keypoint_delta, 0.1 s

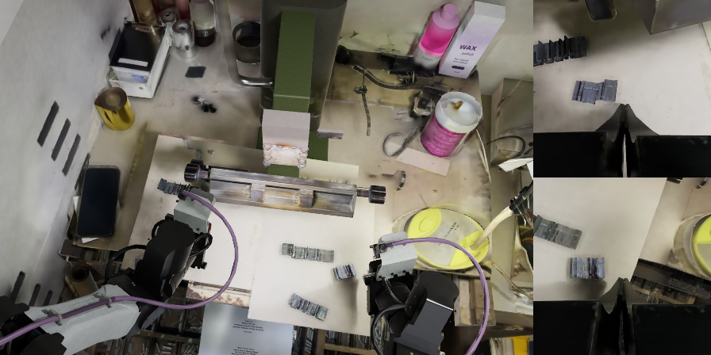R 208 861 216, -16 55 82, 98 -3 21, 0. L -110 875 303, 29 52 80, 94 1 -35, 0. Camera 901, 2 90 43, 100 -2 0

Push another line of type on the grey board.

R499501501491498497491499498 L503494504499491506498491506
